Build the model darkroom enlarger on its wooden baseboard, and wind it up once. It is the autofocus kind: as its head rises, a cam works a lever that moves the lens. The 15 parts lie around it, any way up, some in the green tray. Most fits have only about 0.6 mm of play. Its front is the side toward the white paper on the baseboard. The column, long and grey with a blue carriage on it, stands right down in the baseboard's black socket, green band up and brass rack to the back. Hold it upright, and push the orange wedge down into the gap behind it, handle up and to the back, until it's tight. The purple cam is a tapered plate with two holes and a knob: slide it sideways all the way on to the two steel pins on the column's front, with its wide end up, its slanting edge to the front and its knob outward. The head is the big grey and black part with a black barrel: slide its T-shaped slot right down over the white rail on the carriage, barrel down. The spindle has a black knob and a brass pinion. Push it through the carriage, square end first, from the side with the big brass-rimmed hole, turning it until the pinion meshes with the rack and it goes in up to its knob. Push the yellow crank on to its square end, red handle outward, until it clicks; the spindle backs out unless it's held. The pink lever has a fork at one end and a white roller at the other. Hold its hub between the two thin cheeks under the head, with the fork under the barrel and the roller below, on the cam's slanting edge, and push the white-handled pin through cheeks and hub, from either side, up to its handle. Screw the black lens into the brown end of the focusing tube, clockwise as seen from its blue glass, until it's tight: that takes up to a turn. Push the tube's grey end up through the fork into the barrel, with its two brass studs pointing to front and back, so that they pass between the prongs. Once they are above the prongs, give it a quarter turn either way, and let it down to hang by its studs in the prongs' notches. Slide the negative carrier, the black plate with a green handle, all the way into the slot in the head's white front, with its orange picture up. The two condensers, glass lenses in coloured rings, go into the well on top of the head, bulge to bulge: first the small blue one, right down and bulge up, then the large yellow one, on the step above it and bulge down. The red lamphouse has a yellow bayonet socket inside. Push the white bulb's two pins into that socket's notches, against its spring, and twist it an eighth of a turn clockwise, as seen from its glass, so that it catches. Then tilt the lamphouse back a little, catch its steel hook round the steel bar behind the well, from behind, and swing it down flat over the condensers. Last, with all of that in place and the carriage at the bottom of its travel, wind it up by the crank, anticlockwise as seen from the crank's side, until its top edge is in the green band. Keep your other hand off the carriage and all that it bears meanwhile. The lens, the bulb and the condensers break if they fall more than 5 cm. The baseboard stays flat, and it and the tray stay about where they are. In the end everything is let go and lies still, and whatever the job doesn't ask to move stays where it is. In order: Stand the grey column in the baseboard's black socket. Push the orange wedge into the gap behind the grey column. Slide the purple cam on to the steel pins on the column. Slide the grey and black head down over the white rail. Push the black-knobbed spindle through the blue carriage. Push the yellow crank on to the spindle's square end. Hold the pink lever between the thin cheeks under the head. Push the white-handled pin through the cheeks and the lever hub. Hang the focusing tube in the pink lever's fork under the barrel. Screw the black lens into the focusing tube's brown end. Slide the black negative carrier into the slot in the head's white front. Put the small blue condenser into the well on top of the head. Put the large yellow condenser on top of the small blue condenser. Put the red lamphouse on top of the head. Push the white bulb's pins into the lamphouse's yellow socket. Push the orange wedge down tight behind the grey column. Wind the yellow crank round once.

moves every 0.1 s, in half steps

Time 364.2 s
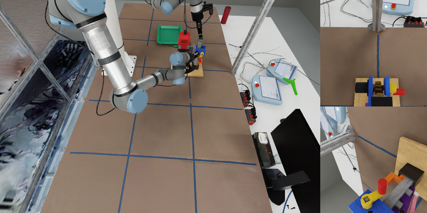C555 R565699501554550567429571505038 L573669525534594498494500400052

L517548504
L515540504
L508528503
L506520503
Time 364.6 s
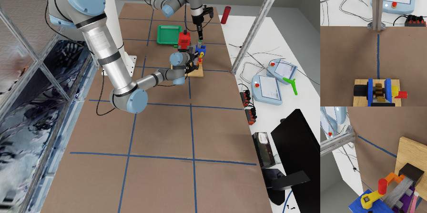C555 R566698501554550567429571505038 L575674525534594498494500400052

L504512504
L502508504
L502506504
L500506504
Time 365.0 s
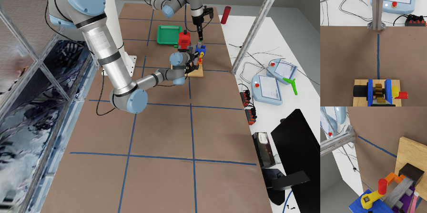C555 R566698501554550567429571505038 L575674525534594498494500400052

L500506504500500500460
L500504504500500500460
L500502502500500500460
hold
